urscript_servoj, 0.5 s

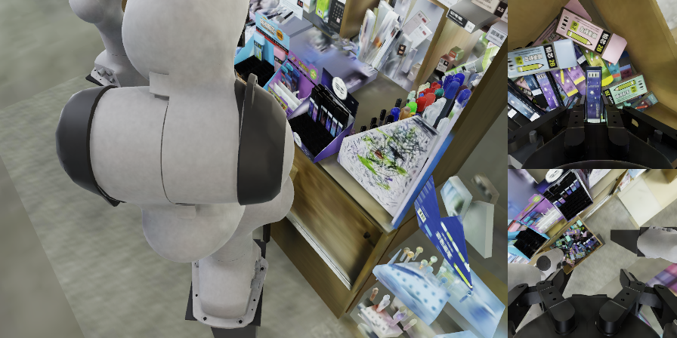R joints -1 -40 0 -134 0 92 44, 184 -102 429, -1 -3 -100, -54 -84 3, 85. L joints 17 56 -8 -145 -16 200 133, 227 130 -197, -2 0 -100, 48 88 -1, 22. Camera -125 -739 925, 27 52 -81, 88 -47 0
servoj([-0.0179, -0.7003, 0.0014, -2.3354, -0.0077, 1.6100, 0.7722]) # right
rq_move(0) # right
servoj([0.2985, 0.9703, -0.1371, -2.5249, -0.2839, 3.4949, 2.3254]) # left
rq_move(190) # left

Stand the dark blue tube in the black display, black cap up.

servoj([-0.0444, 0.5126, -0.0100, -2.6675, -0.4571, 3.2000, 2.2114]) # left
rq_move(255) # left
